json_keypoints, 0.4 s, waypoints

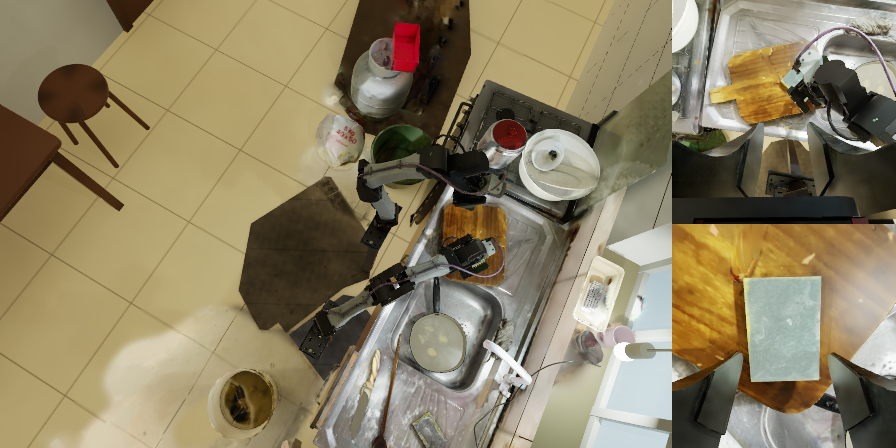R 339 255 68, 36 54 -76, 81 -59 -4, 86. L 238 309 414, 75 13 -65, 17 -99 -1, 44. Camera 111 -330 1638, -16 28 -95, 87 49 0
{"right": {"points": [295.2, 190.3, 159.7, 295.8, 286.4, 70.3, 381.3, 223.5, 66.5]}, "left": {"points": [148.6, 292.7, 492.7, 243.5, 277.1, 414.2, 232.8, 339.9, 414.7]}}

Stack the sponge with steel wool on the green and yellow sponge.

{"right": {"points": [288.1, 120.6, 189.6, 313.9, 215.4, 102.5, 383.4, 134.4, 100.3]}, "left": {"points": [148.6, 292.7, 492.9, 243.5, 277.3, 414.4, 232.9, 339.8, 414.9]}}
